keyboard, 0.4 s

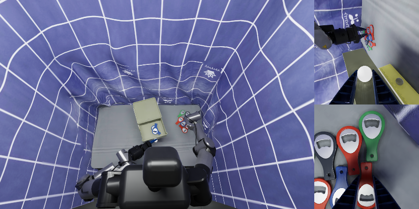R 340 1338 486, 19 96 21, 76 -1 -65, 24. L 6 1175 286, 75 38 54, -38 92 -11, 27. Camera 1351, 2 89 46, 100 -2 0

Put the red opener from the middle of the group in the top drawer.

R> a1 r15 x24 L> x27
